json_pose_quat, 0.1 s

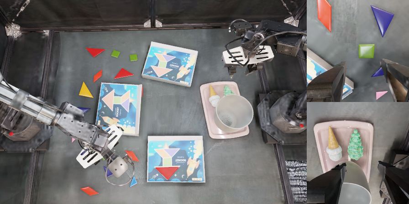R 127 -281 143, -2 -2 -100, 9 -100 2, 45. L -108 181 52, -1 0 -100, -69 72 1, 51. Camera -279 25 918, 37 -1 -93, -3 -100 0
{"right": {"position": [0.127, -0.281, 0.143], "rotation": [0.009, 0.999, 0.044, -0.011], "gripper": 0.045}, "left": {"position": [-0.108, 0.181, 0.052], "rotation": [0.003, 0.372, -0.928, -0.002], "gripper": 0.051}}

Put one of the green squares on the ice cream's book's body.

{"right": {"rotation": [0.010, 0.999, 0.044, -0.012]}, "left": {"position": [-0.109, 0.186, 0.037], "rotation": [-0.005, 0.365, -0.931, -0.008], "gripper": 0.052}}
